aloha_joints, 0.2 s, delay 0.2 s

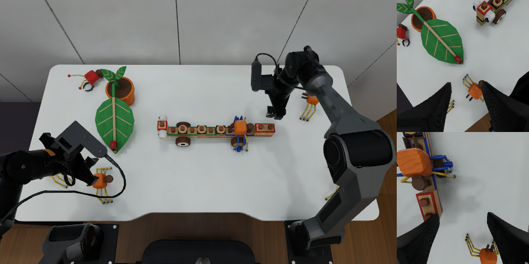R joints 5 110 -86 2 65 -76, 390 -244 136, 5 6 -100, 99 -12 5, 76. L joints 4 52 -42 -11 62 49, 198 279 222, 39 -15 -91, -65 -75 -15, 46. Camera -1 -1 854, 38 -1 -93, -2 -100 1
[0.072, 0.900, -0.737, -0.185, 1.083, 0.855, 0.46, 0.089, 1.926, -1.495, 0.029, 1.139, -1.323, 0.77]

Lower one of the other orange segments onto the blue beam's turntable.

[0.159, 0.973, -0.720, -0.214, 1.114, 1.174, 0.46, -0.061, 1.969, -1.557, 0.070, 1.128, -1.425, 0.77]
